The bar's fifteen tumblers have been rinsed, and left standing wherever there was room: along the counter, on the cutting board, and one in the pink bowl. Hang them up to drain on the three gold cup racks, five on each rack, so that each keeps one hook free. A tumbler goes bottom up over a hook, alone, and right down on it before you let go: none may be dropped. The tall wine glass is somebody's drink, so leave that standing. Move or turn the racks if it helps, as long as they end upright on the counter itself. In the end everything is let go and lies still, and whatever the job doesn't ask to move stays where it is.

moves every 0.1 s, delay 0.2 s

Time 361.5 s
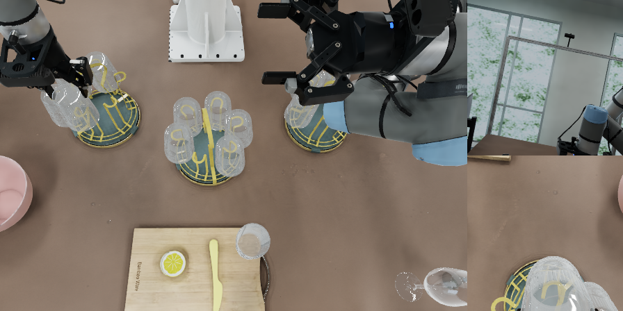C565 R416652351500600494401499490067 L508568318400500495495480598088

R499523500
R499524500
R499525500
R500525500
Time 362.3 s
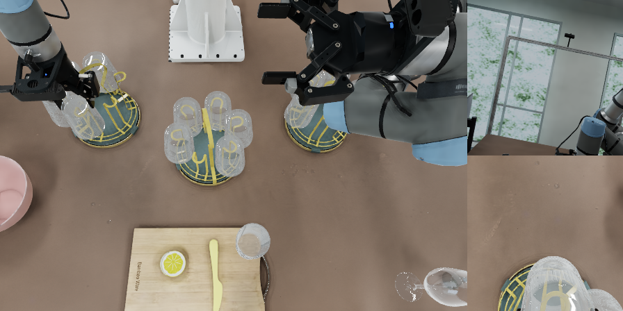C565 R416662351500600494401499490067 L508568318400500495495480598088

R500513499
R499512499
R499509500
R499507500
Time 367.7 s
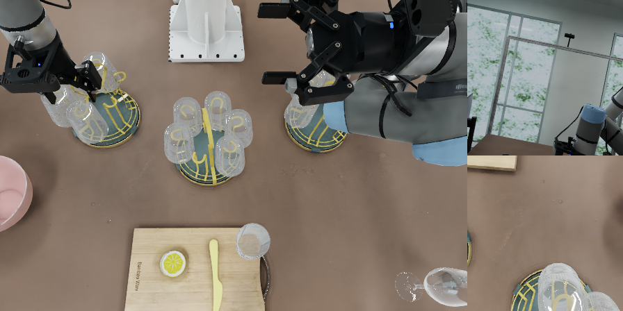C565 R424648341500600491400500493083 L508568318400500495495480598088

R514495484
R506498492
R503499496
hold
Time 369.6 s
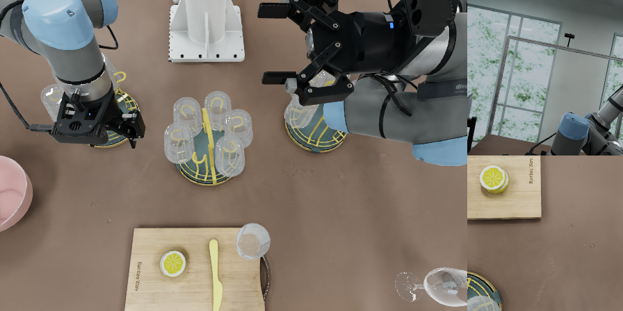C565 R449657317498599483400498503083 L508568318400500495495480598088

R587524447493508499500
R591521449493509499500
R600518449492510499500
R605515451492510498500
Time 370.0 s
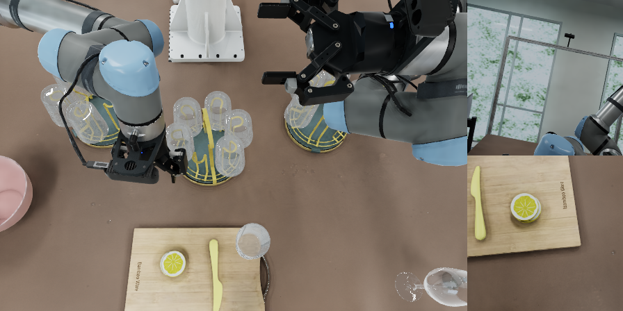C565 R470664303497597478401499511083 L508568318400500495495480598088

R605510456492510498500
R599505463492510497500
R589500471493509497500
R577497478493508497500
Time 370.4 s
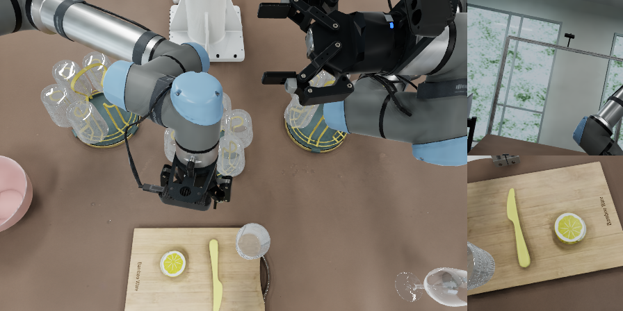C565 R495667291496596471402502520083 L508568318400500495495480598088

R562496485495506498500
R546496491496504498500
R530497496498502499500
R518498499
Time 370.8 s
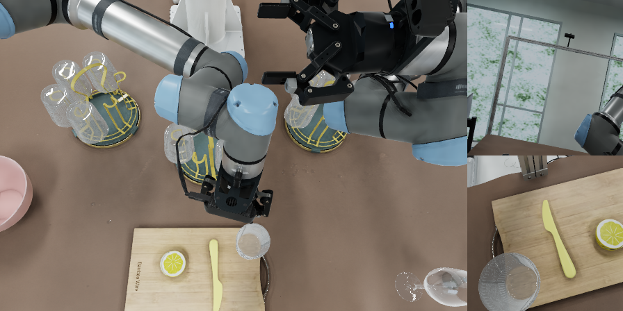C565 R513667285496594466404505526083 L508568318400500495495480598088

R511499500
R507500501
R505500502
R503500502
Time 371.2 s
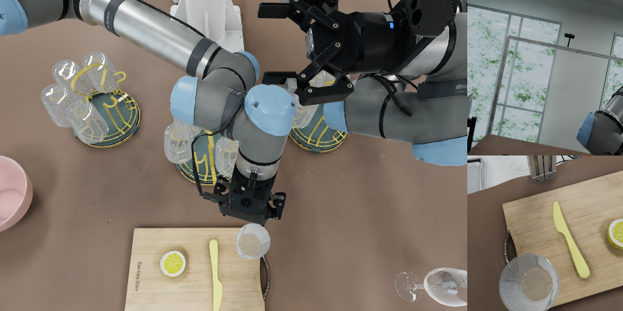C565 R516666284496594466404505527083 L508568318400500495495480598088

R502500502
hold
hold
hold
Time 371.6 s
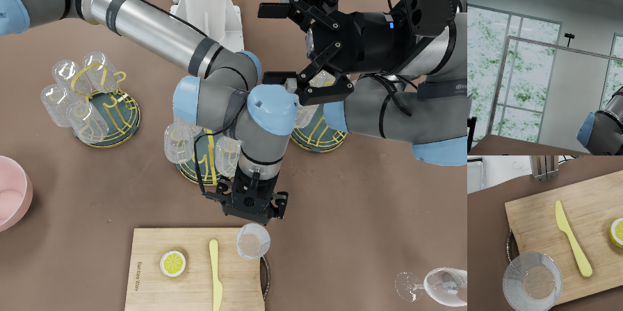C565 R517667285496594466404505527083 L508568318400500495495480598088

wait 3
R498501499
R498501499
R498501499
R496505495500501500460
R495509491500502500460
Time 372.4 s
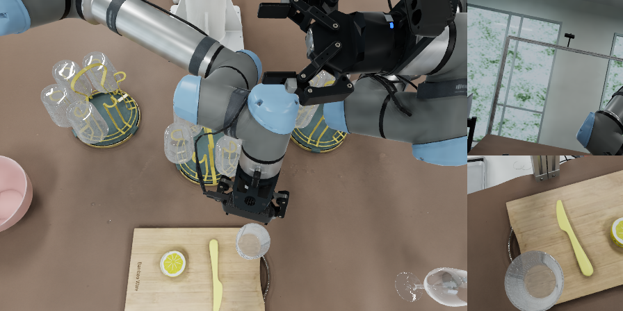C565 R517666285496594466404506527083 L508568318400500495495480598088

R494512486500502500460
R493513483
R495511481499502499464
R495512481499503499479
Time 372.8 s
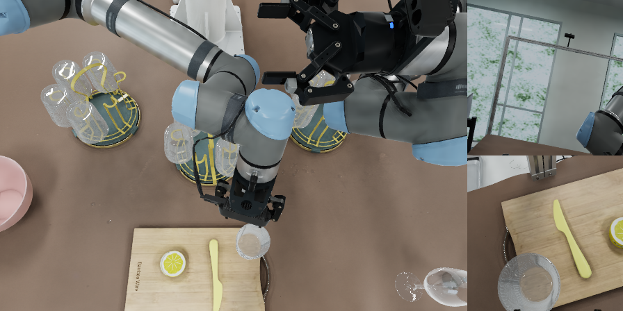C565 R515669283495594466404505528058 L508568318400500495495480598088

R495512481499503499493
R497508485499502500494
R498511489
R500513493
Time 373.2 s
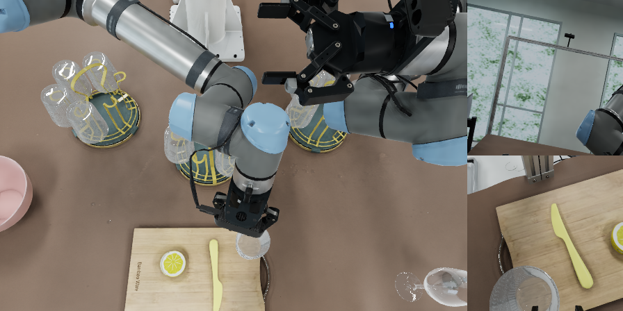C565 R514673279495594466405506530037 L508568318400500495495480598088

R501516495
R502519497
R503517499
R504516501
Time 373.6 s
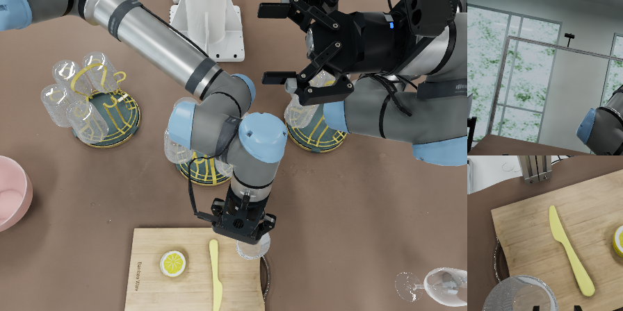C565 R513677277494594466405505530037 L508568318400500495495480598088

R504513501
R504511501500500499463
R504508501500500499463
R504505501500500499463
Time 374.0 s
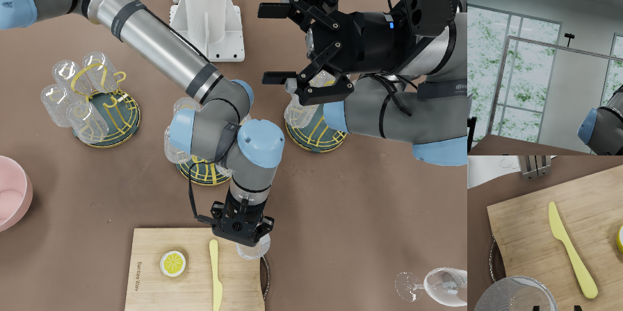C565 R513681277494594466405505530037 L508568318400500495495480598088

R504501501
R504499501500500499474
R504497501500500500488
R503491501500500500492
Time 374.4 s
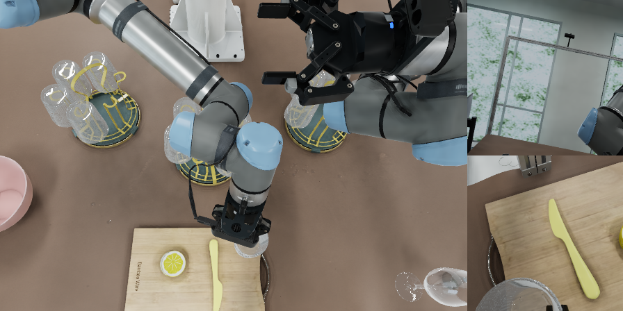C565 R513682277495594466405506530009 L508568318400500495495480598088

R503485501500500500492
R502480500500500500492
R500477499
R497476498
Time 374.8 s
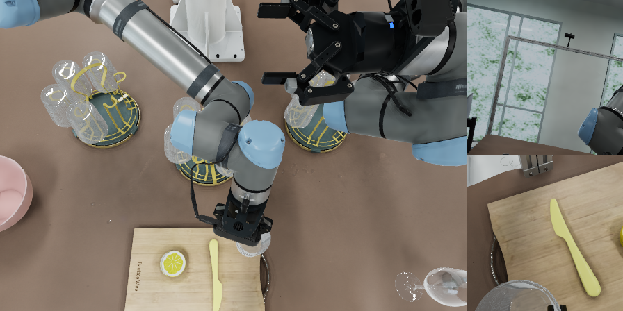C565 R515679278495594466405506530009 L508568318400500495495480598088

R497474497
R497474497
R497476497
R497482497
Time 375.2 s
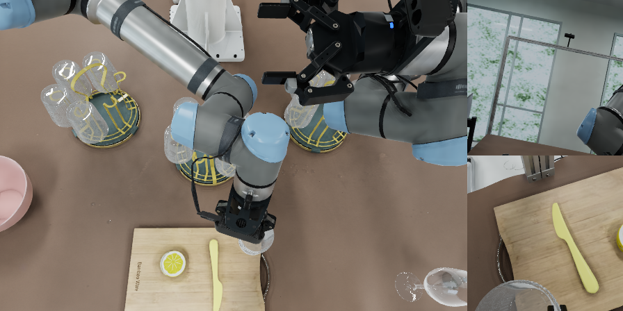C565 R515674278495594466405506530009 L508568318400500495495480598088

R497488497
R496493498
R496496498
R496498498
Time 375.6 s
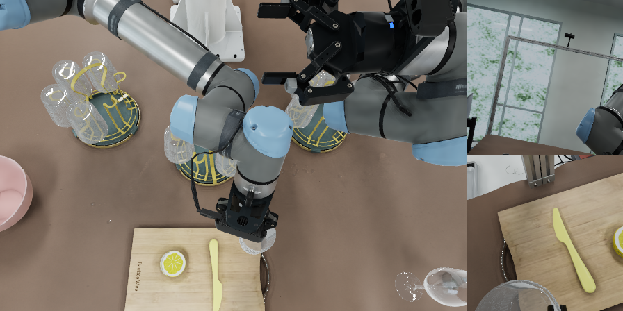C565 R515670278495594466405506530009 L508568318400500495495480598088

R497498497
R497499497
R498499498
hold
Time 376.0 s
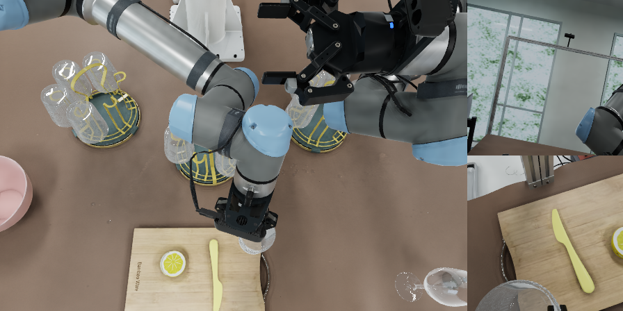C565 R514670277495594466405506530009 L508568318400500495495480598088

hold
hold
hold
hold
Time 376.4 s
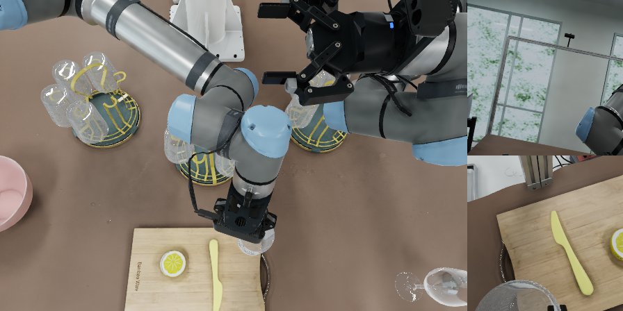C565 R514670277495594466405506530009 L508568318400500495495480598088

R501499499
R503495495499499497492
R506489489497497494492
R510481481495496491492
R513472474493494487492
R516462467491492484492
R517450462489490480492
R518439459487487478492
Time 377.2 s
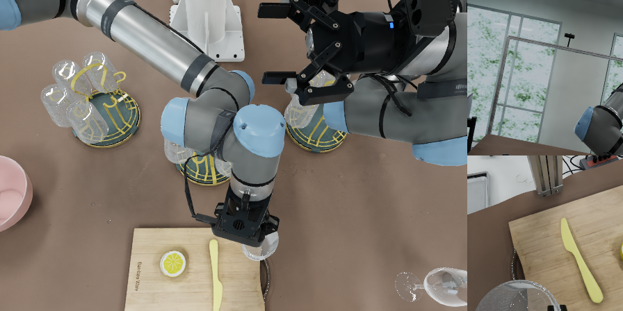C565 R516665272504592462405515526009 L508568318400500495495480598088

R517426458485485475492
R515415459483483474492
R512403462480481472492
R507393467478479472492
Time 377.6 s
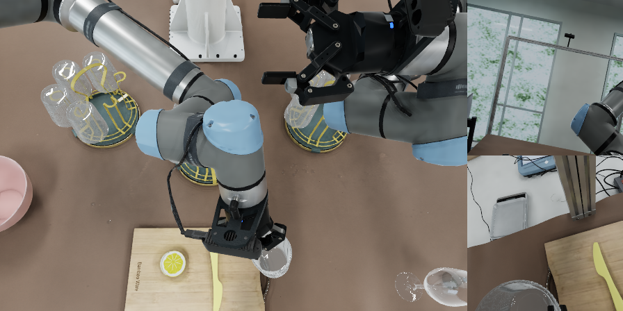C565 R521650262526585453407535513009 L508568318400500495495480598088

R501384474476478471492
R493376483474476472492
R486371493472475472492
R477368504470474473492
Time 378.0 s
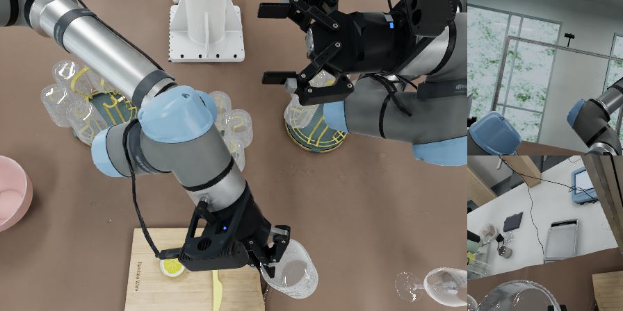C565 R522624254553566446418557490009 L508568318400500495495480598088

R480399507477480480492
R473401516476480481492
R467402524474479482492
R459397534471477481492
